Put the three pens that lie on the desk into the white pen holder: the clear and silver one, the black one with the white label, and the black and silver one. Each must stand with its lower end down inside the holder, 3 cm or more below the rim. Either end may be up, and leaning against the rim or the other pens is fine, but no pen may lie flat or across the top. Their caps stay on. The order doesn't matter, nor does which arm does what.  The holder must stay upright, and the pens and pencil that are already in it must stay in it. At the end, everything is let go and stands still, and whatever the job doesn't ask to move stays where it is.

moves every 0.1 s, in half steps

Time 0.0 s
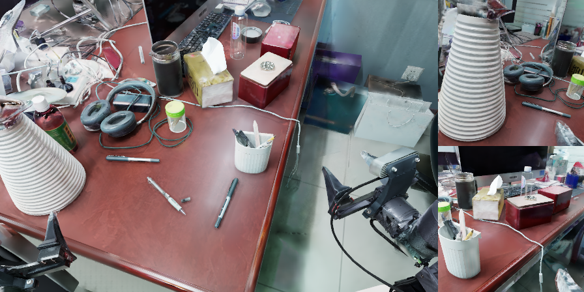C549 R558611337461504592592502539088 L423610308482503598598488518088

R487494501494506500489
R475488502485510500489
R464494497477522500482
R457506491471530501488
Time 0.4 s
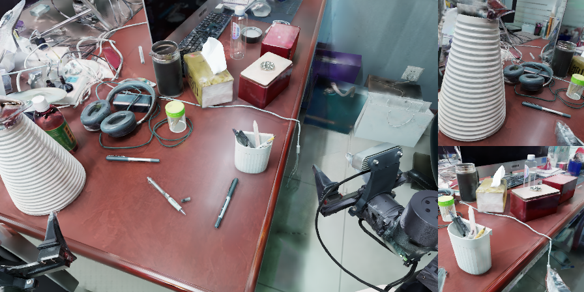C549 R551610336463512592593504537073 L423610308482503598598488518088

R453520490469534499482
R452520492471536501488
R468512494481528503493
R467512494482524506488
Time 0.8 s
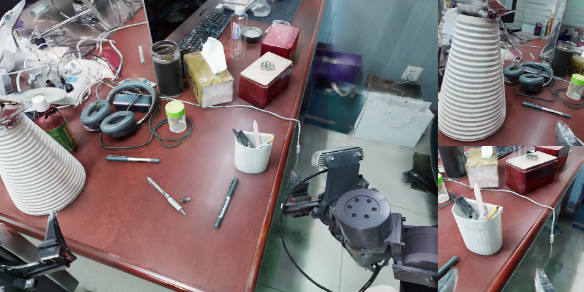C549 R540614334480532593598506519053 L423610308482503598598488518088

R452520492481524503488
R447524489481522503493
R451524488481526503488
R448522487479528503489
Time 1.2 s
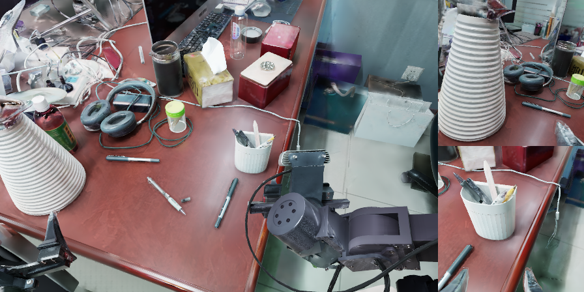C549 R528619332492545589600508505037 L423610308482503598598488518088

R454522486481524501493
R457524483482526500494
R451528480480526497495
R456526479480522499500
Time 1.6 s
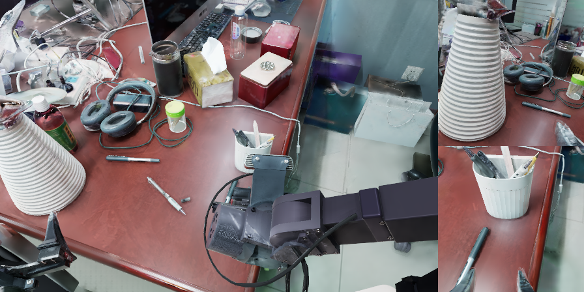C549 R518623329503555583599507492029 L423610308482503598598488518088

R458528479478522499500
R450528477478524497500
R456528477481522495500
R468524480481520495500
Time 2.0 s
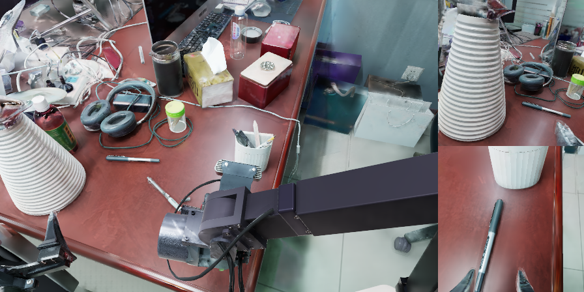C549 R506629325515567573597505476029 L423610308482503598598488518088

R475520485483518496500
R479518486484516496500
R484514488489512495500
R491514494491510496500
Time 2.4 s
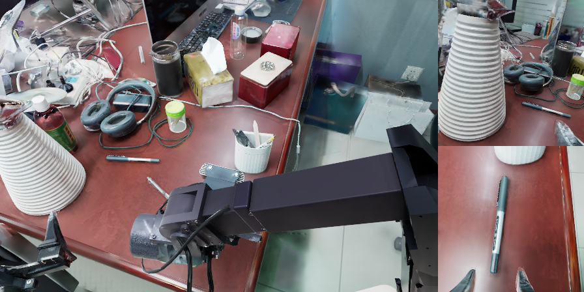C549 R501633323520573565595502468029 L423610308482503598598488518088

R499514498495508495500
R502512499495506495500
R502510500497504495500
R501510502497504497500
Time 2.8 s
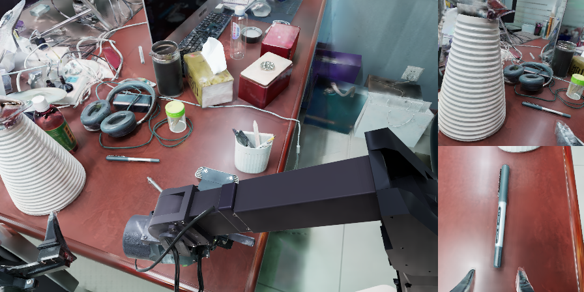C549 R499636322523576561594500465029 L423610308482503598598488518088

R502512500497504497500
R500508502497504497500
R502504500
R508498502
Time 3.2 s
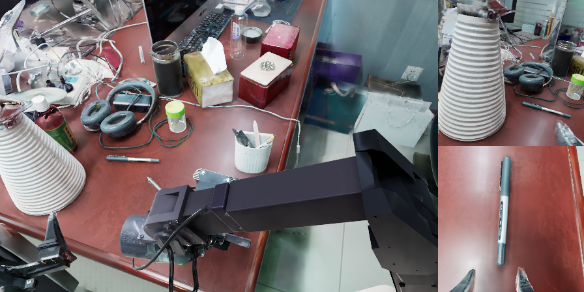C549 R497638322524577559593499464029 L423610308482503598598488518088

R510496502
R508496502
R508496500
R506498500
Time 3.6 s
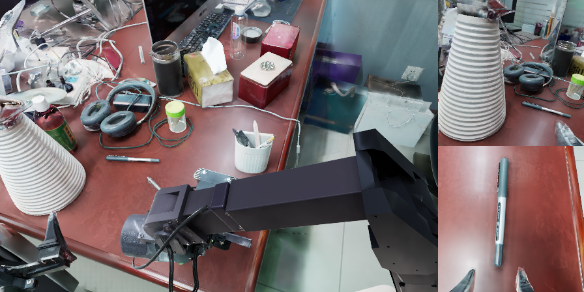C549 R498638322525577559593498463029 L423610308482503598598488518088

R504498501
hold
hold
hold
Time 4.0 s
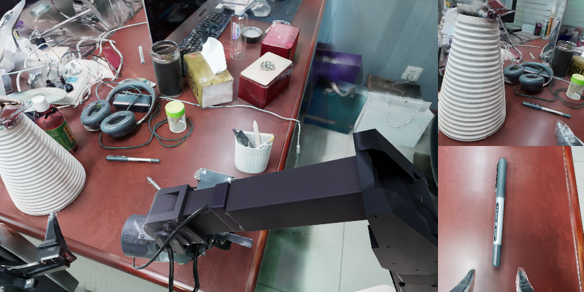C549 R499638322525577559593498463029 L423610308482503598598488518088

hold
R502516509
R502534515
R501530513
R499526512
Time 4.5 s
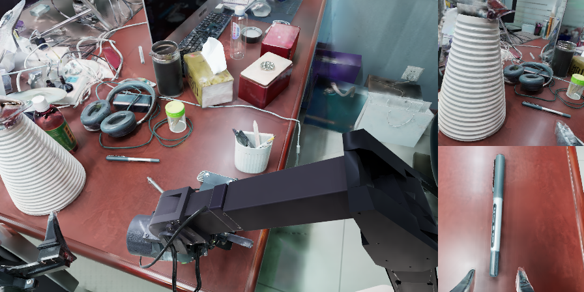C549 R499642324526577559593498462029 L423610308482503598598488518088

R498524510501500502500
R500528510
R500524510
R500518508
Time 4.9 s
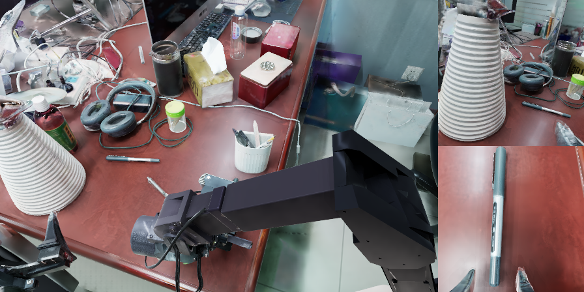C549 R500646325525577559592499461029 L423610308482503598598488518088

R500516508
R499512506
R499514506
R500514506
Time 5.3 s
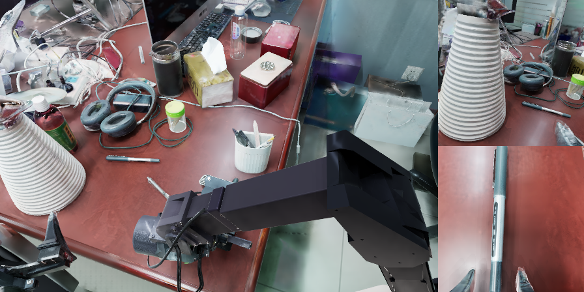C549 R500649326525577559592499461029 L423610308482503598598488518088

R501514504
R501508504500498500471
R500504502500498500471
R500502502500498498485
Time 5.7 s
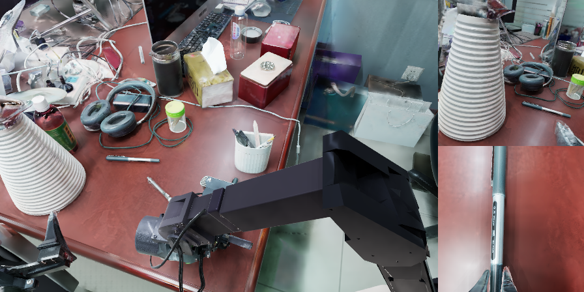C549 R500650327525577559592499462009 L423610308482503598598488518088

R500500502500498498492
R500500502500498500492
R500500502500500500492
hold
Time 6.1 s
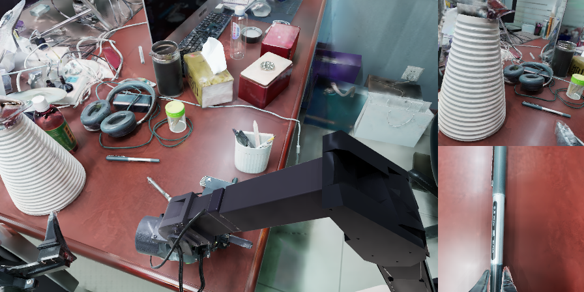C549 R500650327525576559593499462009 L423610308482503598598488518088

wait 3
R497474497
R497448495
R501412494492502508492
R508390494486506515492
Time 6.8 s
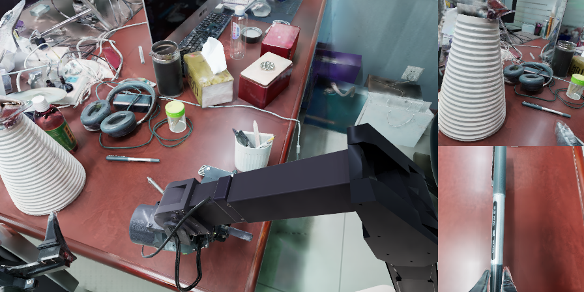C549 R499639327523578558592501461009 L423610308482503598598488518088

R515382498478510523492
R524388502473512526492
R530398512470512528492
R532404518470510530492
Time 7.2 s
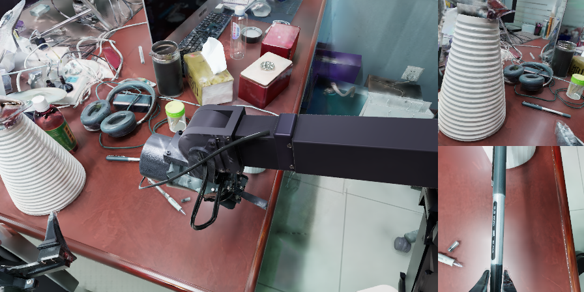C549 R502619329514588546588511453009 L423610308482503598598488518088

R534418535470510530492
R535426548469508532492
R538434555469506532492
R542434554471506534492
